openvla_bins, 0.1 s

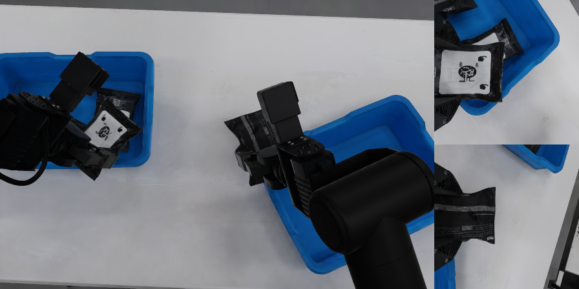R 75 1 863, -21 -20 96, 93 -35 13, 55. L -207 -2 866, 22 6 97, 77 60 -21, 67. Camera 908, 0 -39 -92

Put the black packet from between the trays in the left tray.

109 122 133 127 132 140 35 110 119 132 128 128 128 62
